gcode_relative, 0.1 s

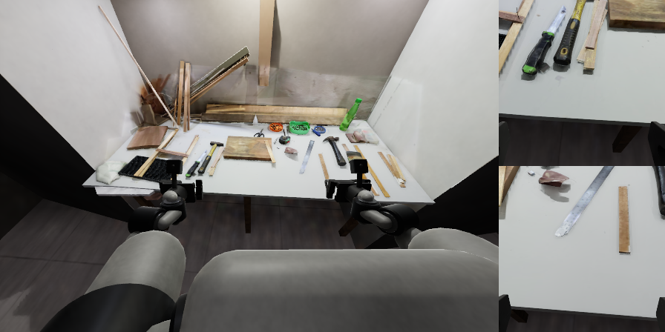R 447 -265 191, 87 -1 -50, -1 -100 0, 89. L 448 285 191, 87 -1 -49, 0 -100 1, 89. Base. Camera 65 62 672, 70 0 -72, 0 -100 0

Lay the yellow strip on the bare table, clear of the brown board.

M100 (base) 4.8 -0.8 0.0
